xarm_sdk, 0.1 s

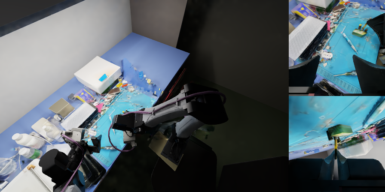R 309 -193 59, 58 -24 -78, 68 67 30, 6. L 366 5 101, 42 -85 -31, -90 -44 -1, 87. Camera 56 9 703, 30 -46 -83, -84 -54 0
right.set_servo_cartesian([309.0, -193.3, 59.0, 159.3, 33.4, 123.0])
right.set_gripper_position(58)
left.set_servo_cartesian([365.9, 5.1, 100.8, -178.9, -72.2, -64.6])
left.set_gripper_position(850)

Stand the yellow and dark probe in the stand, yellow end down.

right.set_servo_cartesian([306.1, -194.2, 57.1, 159.6, 32.6, 123.3])
right.set_gripper_position(0)
left.set_servo_cartesian([365.7, 5.0, 101.0, -179.2, -72.1, -64.5])
